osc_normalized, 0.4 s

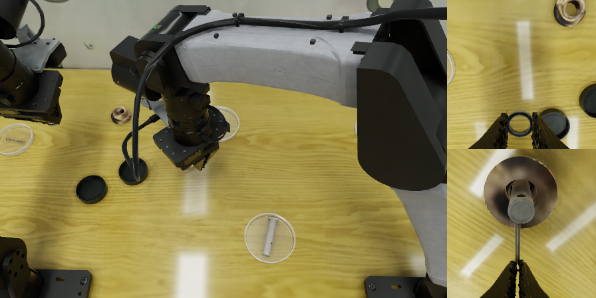R 204 52 63, -4 -5 -100, 66 -75 1, 5. L 254 296 122, 20 -1 -98, -6 -100 0, 20. Camera -86 1 564, 54 2 -84, 2 -100 0

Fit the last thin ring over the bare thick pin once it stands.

[0.001, 0.000, 0.002, 0.000, 0.000, 0.000, 1.00, 0.000, 0.000, 0.000, 0.000, 0.000, 0.000, 1.00]
